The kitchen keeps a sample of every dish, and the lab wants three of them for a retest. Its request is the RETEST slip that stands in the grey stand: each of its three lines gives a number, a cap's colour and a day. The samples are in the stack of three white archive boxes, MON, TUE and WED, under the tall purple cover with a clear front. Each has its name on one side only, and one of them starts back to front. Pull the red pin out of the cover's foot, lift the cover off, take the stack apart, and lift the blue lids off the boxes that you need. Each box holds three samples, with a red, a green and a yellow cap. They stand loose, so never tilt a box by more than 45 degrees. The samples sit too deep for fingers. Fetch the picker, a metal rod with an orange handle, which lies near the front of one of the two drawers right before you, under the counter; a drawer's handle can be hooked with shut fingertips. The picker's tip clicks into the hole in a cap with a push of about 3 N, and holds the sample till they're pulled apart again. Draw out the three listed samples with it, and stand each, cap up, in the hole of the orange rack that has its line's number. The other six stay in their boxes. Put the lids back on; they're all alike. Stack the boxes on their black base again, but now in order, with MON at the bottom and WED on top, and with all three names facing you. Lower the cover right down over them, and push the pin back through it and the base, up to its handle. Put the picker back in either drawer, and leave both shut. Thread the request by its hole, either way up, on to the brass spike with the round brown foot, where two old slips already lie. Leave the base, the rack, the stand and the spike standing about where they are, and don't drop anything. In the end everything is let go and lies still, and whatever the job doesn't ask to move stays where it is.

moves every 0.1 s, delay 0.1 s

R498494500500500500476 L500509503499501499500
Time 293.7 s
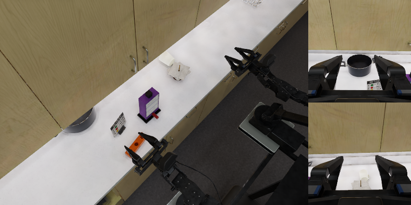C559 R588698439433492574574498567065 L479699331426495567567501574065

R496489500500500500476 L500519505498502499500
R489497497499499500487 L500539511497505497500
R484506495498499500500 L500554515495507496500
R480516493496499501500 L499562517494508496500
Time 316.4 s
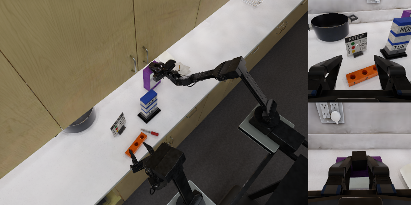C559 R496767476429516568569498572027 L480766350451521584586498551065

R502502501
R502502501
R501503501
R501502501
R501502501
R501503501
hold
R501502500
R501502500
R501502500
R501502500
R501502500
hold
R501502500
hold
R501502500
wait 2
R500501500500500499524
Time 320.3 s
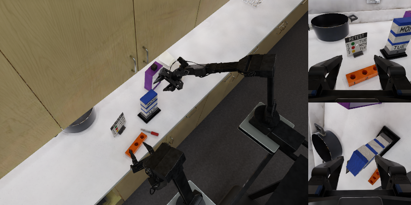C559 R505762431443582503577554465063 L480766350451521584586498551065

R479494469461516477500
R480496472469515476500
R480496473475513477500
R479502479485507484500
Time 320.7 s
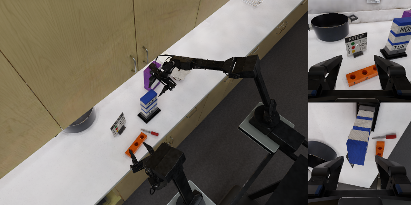C559 R500763424466591475572508431063 L480766350451521584586498551065

R477506484493501492500
R483503489498498498500
R490497491
R494493493
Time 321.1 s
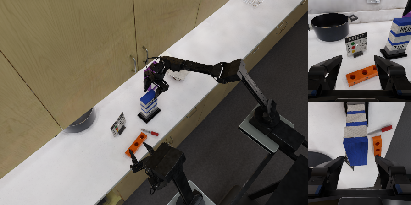C559 R496766422473591470570497429063 L480766350451521584586498551065

R494493493
R495493493
R495494492
R496494493
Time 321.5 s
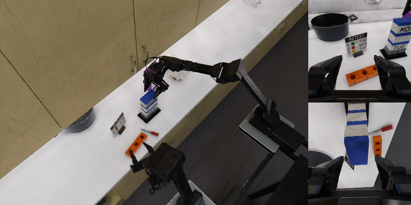C559 R495766421473591470571497429063 L480766350451521584586498551065

R497495496
R499496498
R499497500
R500498501
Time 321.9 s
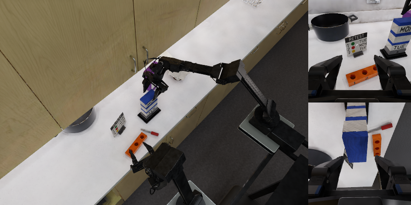C559 R494765420473591470572498430063 L480766350451521584586498551065

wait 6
R500498501
R500498501
hold
hold
hold
hold
R498504503
R497509505500498500500
R498519505
R500532504
R501535504
R503534503
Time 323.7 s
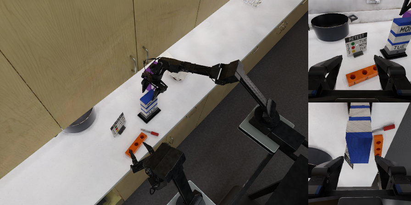C559 R493768421472591470573500432063 L480766350451521584586498551065

R503527503
R504521503
R504516502
R504515502
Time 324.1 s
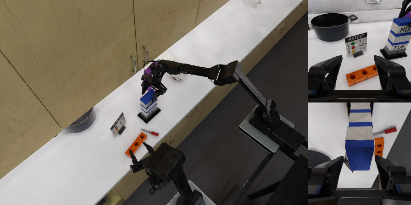C559 R493771421472591470573500432063 L480766350451521584586498551065

R504515502
R504515502
R503511503
R502507502
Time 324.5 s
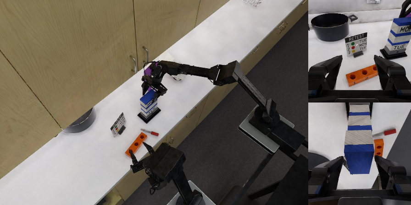C559 R493774421473591469573498432063 L480766350451521584586498551065

R501503500
hold
hold
hold
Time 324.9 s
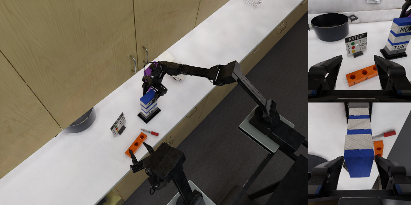C559 R494775421474591469573498432063 L480766350451521584586498551065

hold
R500500500500500500471
R500500500500500500471
R500500500500500500482
R500500500500500500490
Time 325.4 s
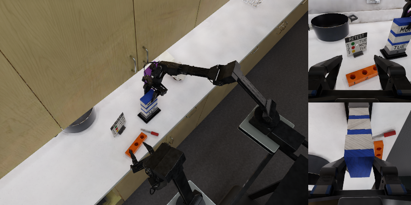C559 R494775421474591469573498432045 L480766350451521584586498551065

R500500500500500500490
R500500500500500500490
R499490500
R498481500
R514479501
R529480502
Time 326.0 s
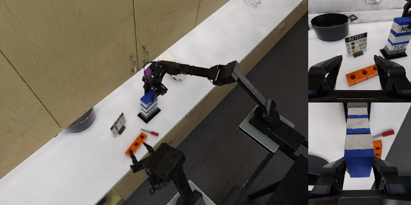C559 R496774420476592468573495432045 L480766350451521584586498551065

R545482505
R553484507501502503490
R561495506501502503490
R565505505
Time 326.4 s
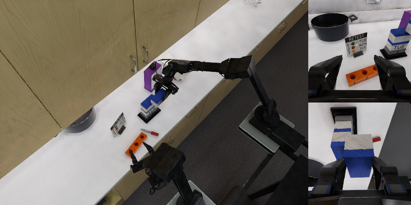C559 R514773421475592468573496432045 L480766350451521584586498551065

R559525504
R551541503
R532558501
R516567500
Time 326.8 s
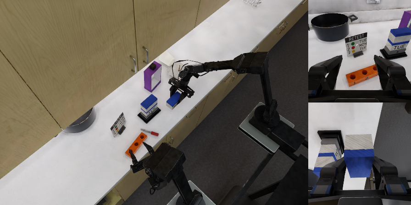C559 R532785423473591469573499432045 L480766350451521584586498551065

R507568499
R504563498
R502544498
R501529499
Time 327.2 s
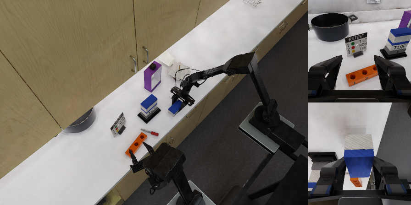C559 R535807422473591469573498432045 L480766350451521584586498551065

R498514501
R498506501
R498502501
R498501501
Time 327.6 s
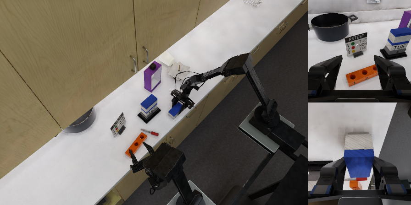C559 R535810422473591469573498431045 L480766350451521584586498551065

R499501500500500500520
R499501500500500500520
R498500501500500500514
R500500500
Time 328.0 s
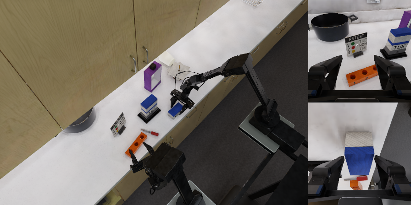C559 R534810422473591469573498431063 L480766350451521584586498551065

R501498500504500496500
R501496500507500493500
R500492499511499490500
R497487498514497489500
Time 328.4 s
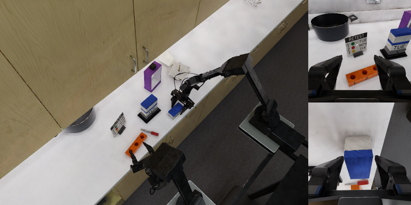C559 R537811423481595475570495429063 L480766350451521584586498551065

R495484499516496489500
R495484500516496488500
R496484501515496490500
R497484501513497491500
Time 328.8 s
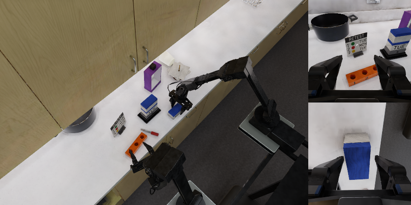C559 R537809423497600491571496430063 L480766350451521584586498551065

R496487500508497495500
R496489500504498499500
R496491501
R495492501
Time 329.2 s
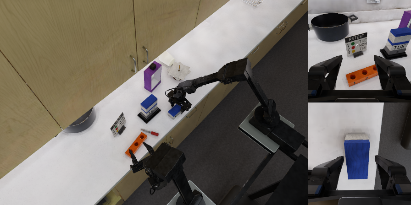C559 R537808423503600497572496431063 L480766350451521584586498551065

R495492500
R495492500
R496493500
R497496499
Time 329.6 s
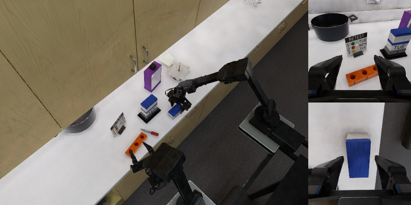C559 R536806423502600498572497431063 L480766350451521584586498551065

R498498499
hold
hold
hold
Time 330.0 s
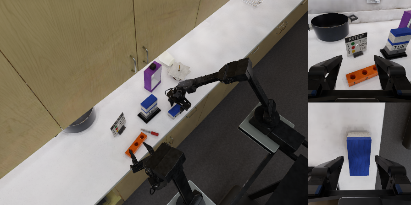C559 R536806423502600498572498431063 L480766350451521584586498551065

hold
R501500500500500500471
R501500500500500500471
R500500500500500500482
R501500500500500499492
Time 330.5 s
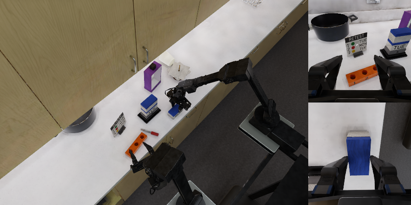C559 R535805423501600498572498431043 L480766350451521584586498551065

R501500500500500499492
R501501500500500500492
R499497500
R498493500501500501490
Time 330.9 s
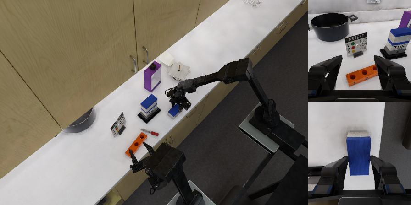C559 R536805423502600499572498431043 L480766350451521584586498551065

R497488501501500502490
R496487501501500503490
R499486512
R503487522500500499490
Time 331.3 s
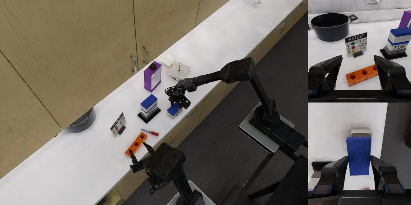C559 R534801424498600500573501431043 L480766350451521584586498551065

R506490548
R508494570499501498490
R511506581499502498490
R514519580498502496490
